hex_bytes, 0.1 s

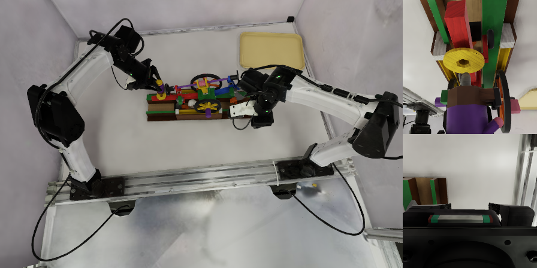R 183 738 338, -4 100 2, 4 3 -100, 58. L -168 708 465, 55 83 -3, 6 -1 100, 30. Camera 885, -1 93 36, 100 2 0

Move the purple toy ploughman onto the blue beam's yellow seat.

80080080080080080060D800800800800800800BEA
